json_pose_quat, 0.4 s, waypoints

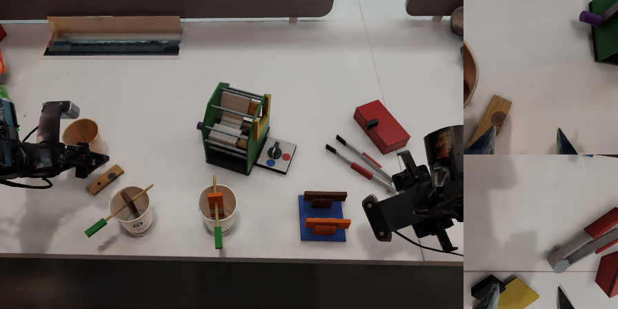R 349 -275 70, 41 1 -91, 86 34 38, 38. L 416 305 106, 52 -49 -70, -34 -87 36, 41. Camera 8 8 711, 57 5 -82, 4 -100 -4
{"right": {"position": [0.349, -0.275, 0.070], "rotation": [0.167, 0.560, 0.802, 0.123], "gripper": 0.038}, "left": {"position": [0.416, 0.305, 0.106], "rotation": [0.233, 0.916, -0.104, 0.310], "gripper": 0.041}}

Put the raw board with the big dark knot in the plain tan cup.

{"right": {"position": [0.334, -0.306, 0.060], "rotation": [0.192, 0.389, 0.901, -0.023], "gripper": 0.044}, "left": {"position": [0.383, 0.358, 0.066], "rotation": [0.157, 0.853, -0.312, 0.388], "gripper": 0.042}}
